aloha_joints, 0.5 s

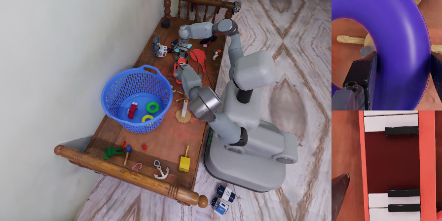R joints -108 -38 38 67 49 30 -71, 456 -493 69, -5 25 -97, 98 21 0, 85. L joints 99 82 -84 -105 -56 -17 49, 298 -133 190, -15 -34 -93, -24 93 -30, 39. Camera 241 638 1180, 16 -49 -86, -95 -31 0
[1.728, 1.431, -1.469, -1.825, -0.984, -0.303, 0.847, 0.39, -1.884, -0.660, 0.671, 1.163, 0.860, 0.523, -1.236, 0.83]

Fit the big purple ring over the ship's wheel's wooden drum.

[1.888, 1.421, -1.537, -1.747, -0.871, -0.302, 0.914, 0.00, -1.884, -0.660, 0.671, 1.163, 0.860, 0.523, -1.236, 0.84]
